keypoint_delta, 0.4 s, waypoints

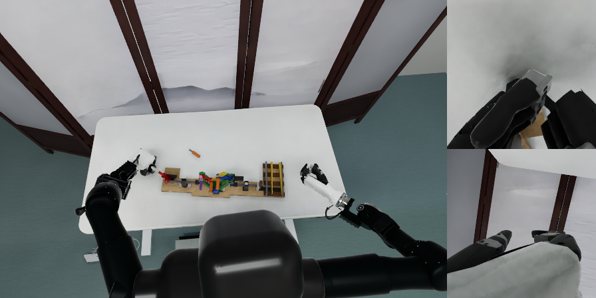R 332 925 421, 12 29 95, -98 18 7, 25, tips -18 140 185, -14 180 189, -25 143 149, -46 148 144, -68 151 138. L -335 1118 491, 24 97 -9, 36 0 93, 39, tips 44 113 190, 44 189 193, 49 130 149, 69 135 140, 89 138 130. Camera 1143, 0 88 47, 100 0 0

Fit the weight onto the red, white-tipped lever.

R500500500505499500496501500t500500500i500499500m500500500 L500467500485500463514500536i500500500
